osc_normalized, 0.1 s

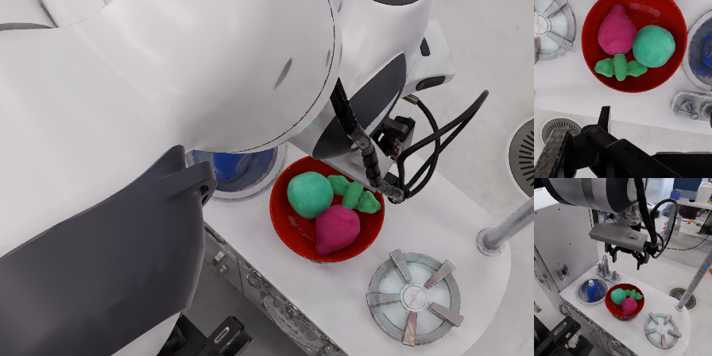R 627 -23 218, 0 0 -100, -24 97 0, 88. Camera 322 -206 1036, 23 24 -94, 72 -69 0

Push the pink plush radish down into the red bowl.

done
